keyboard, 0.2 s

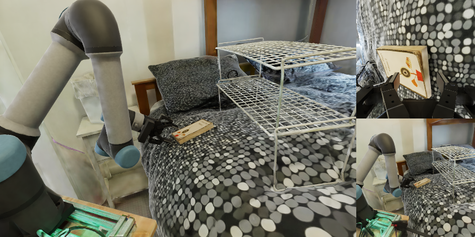R -75 404 715, 76 59 29, -56 81 -17, 62. Camera 424, -5 42 91, 99 12 0

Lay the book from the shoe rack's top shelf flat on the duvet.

> a2 r4 z12
